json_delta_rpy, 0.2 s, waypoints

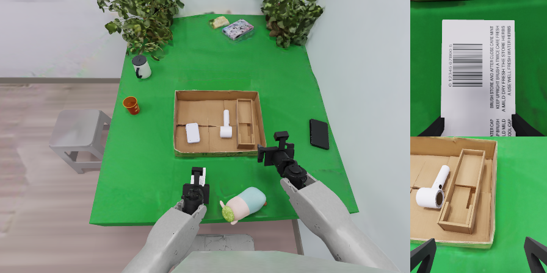R 497 -203 197, 81 8 -58, 10 -99 0, 89. L 354 94 83, 48 -3 -88, -7 -100 -1, 53. Base. Head 0 63. Camera 161 60 946, 45 0 -89, 0 -100 0

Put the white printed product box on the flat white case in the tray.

{"right": {"position": {"x": 0.0, "y": -0.1, "z": -0.1}, "rotation": {"roll": 0.1, "pitch": 0.1, "yaw": -0.1}, "grip": 1.00}, "left": {"position": {"x": 16.5, "y": 4.2, "z": 9.7}, "rotation": {"roll": 0.1, "pitch": -2.1, "yaw": 0.9}, "grip": 0.48}}
